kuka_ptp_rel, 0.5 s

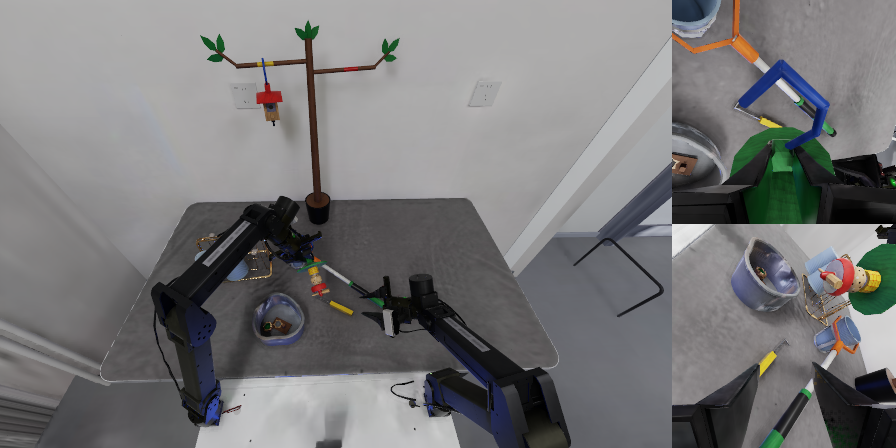R joints 11 60 25 -5 -51 -84, 232 -127 138, 30 85 -44, 74 8 67, 44. L joints -30 108 111 -71 19 -39, 346 37 225, 12 -46 -88, 7 -88 47, 16. Camera -125 -22 880, 68 -3 -73, -4 -100 1

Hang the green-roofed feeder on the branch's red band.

R: PTP_REL {A1 -3.25, A2 10.62, A3 -3.23, A4 17.64, A5 0.76, A6 21.21}
R: GRIP(46.6)
L: PTP_REL {A1 -0.14, A2 -3.26, A3 -3.29, A4 11.05, A5 -13.68, A6 7.17}
L: GRIP(0.0)
